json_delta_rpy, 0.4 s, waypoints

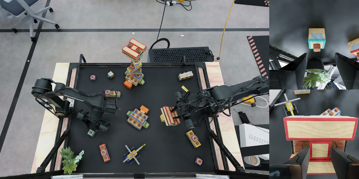R -70 -189 187, -17 68 -72, 97 25 0, 31. L -122 270 68, -56 28 -78, -45 -89 0, 45. Camera -295 17 1010, 41 0 -91, 0 -100 0

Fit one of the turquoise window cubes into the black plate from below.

{"right": {"rotation": {"roll": 0.0, "pitch": 0.1, "yaw": 0.0}, "grip": 0.00}, "left": {"position": {"x": -18.8, "y": 18.3, "z": -48.0}, "rotation": {"roll": 1.8, "pitch": 0.8, "yaw": -1.5}, "grip": 0.57}}
